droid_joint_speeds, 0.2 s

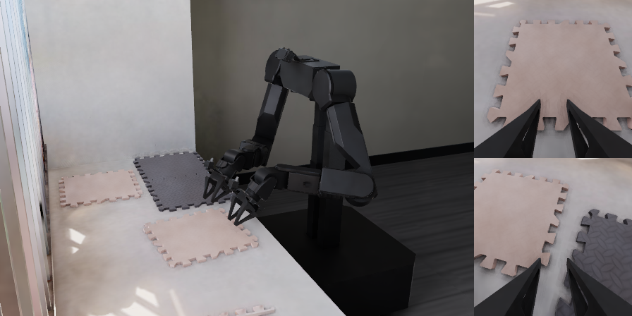R joints -20 -6 53 -87 -4 -33 61, 545 109 46, 66 26 -71, 36 -93 0, 41. L joints 4 -37 -28 110 31 41 -51, 523 297 44, 70 9 -71, 12 -99 0, 42. Torso joints 187. Base. Camera 1047 1688 801, -34 -88 -34, -93 36 0

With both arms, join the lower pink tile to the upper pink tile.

[0.00, 0.00, 0.00, 0.00, 0.00, 0.00, 0.00, 0.58, 0.00, 0.00, 0.00, 0.00, 0.00, 0.00, 0.00, 0.58, 0.000, -0.026, 0.044, 0.00]
